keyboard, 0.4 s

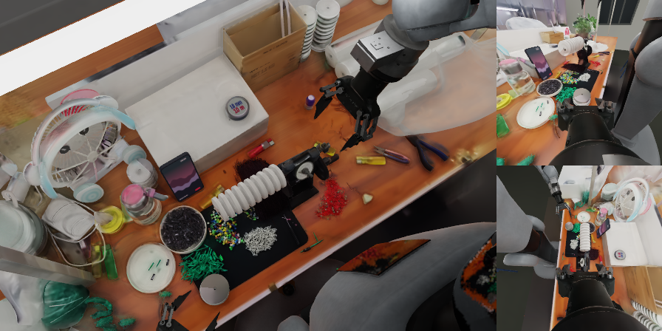R 154 687 329, -31 93 -21, -55 0 84, 80. L -99 936 31, 46 57 68, 83 -1 -56, 79. Camera 996, 0 93 36, 100 0 0

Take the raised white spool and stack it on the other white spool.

L> a15 r27 s22
